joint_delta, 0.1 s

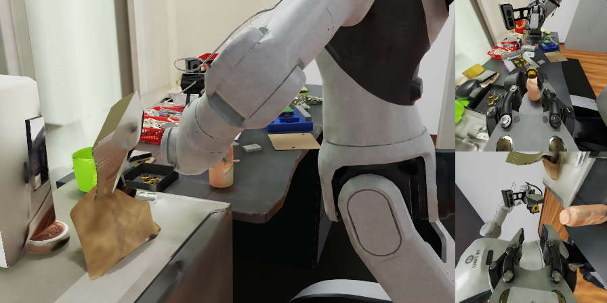R joints 6 -42 -35 -92 75 -30 47, 343 -33 235, -15 97 -17, 5 -17 -98, 34. L joints 59 -26 -21 -104 56 -24 34, 313 94 198, 26 -96 -6, -96 -26 1, 21. Camera -169 1136 543, 36 -86 -35, -92 -39 -1

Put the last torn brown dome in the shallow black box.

R467497511521536461541501 L490431500541514486539488
